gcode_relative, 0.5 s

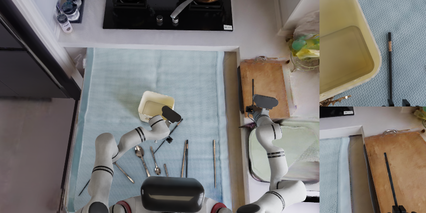R 503 -400 158, 61 -10 -79, -16 -99 0, 4. L 365 23 61, 10 -8 -99, -61 -79 0, 19. Camera 37 22 1385, 35 2 -94, 3 -100 -1

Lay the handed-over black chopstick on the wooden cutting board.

T1 G91 G1 X40.8 Y-64.4 Z-28.5 A0.0 B0.4 C-0.7 S0.0
T2 G91 G1 X0.6 Y-0.4 Z0.2 A0.0 B-0.2 C-0.2 S17.2
